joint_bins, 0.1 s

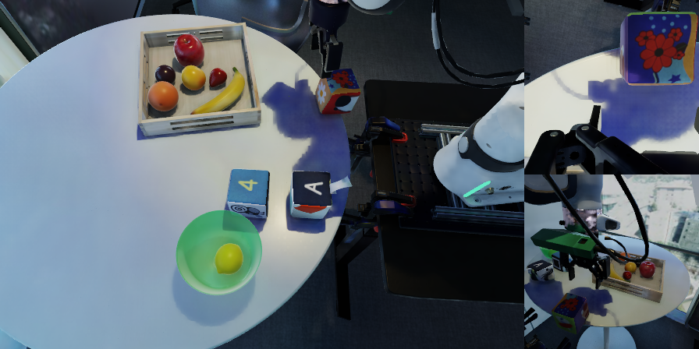R joints -27 -12 3 -151 2 136 -38, 370 -163 123, -4 3 -100, -23 97 4, 87. Camera 465 406 676, 2 -45 -89, -100 -7 1

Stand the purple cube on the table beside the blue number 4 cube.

128 123 127 124 128 128 125 255
